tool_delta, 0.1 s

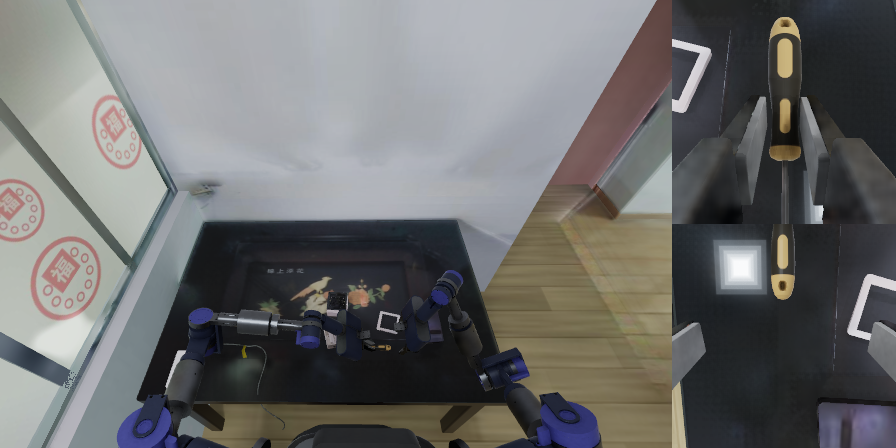R 202 1148 486, -26 96 0, 1 0 100, 90. L 100 1208 485, 65 76 -1, -1 -1 -100, 18. Camera 1316, -2 74 67, 100 3 0

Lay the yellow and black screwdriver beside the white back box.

R500500500500500500501 L506507500502503499482
